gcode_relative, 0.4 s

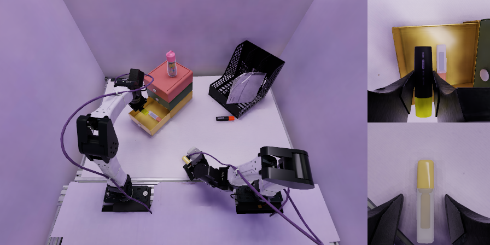R 135 5 19, 63 59 -51, 67 -74 -2, 63. L 414 277 140, 43 31 -85, 72 -68 11, 26. Camera -127 20 854, 52 2 -85, 0 -100 -2

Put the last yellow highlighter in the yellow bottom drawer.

T1 G91 G1 X0.3 Y-0.4 Z-0.9 A-0.3 B-0.2 C-0.3 S0.0
T2 G91 G1 X15.4 Y-2.9 Z-60.9 A0.7 B-0.4 C-2.4 S0.0
